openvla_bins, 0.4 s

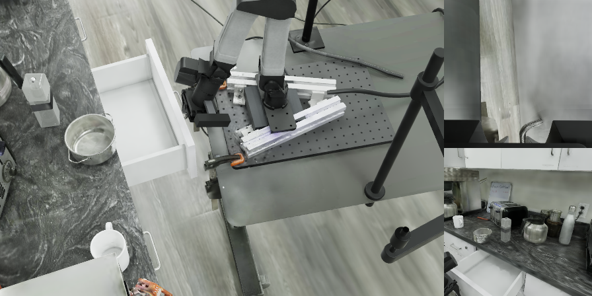R -98 -110 1574, -34 60 73, -90 2 -44, 22. Camera 1334, 0 -54 -84

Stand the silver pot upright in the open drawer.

136 90 76 106 139 153 76
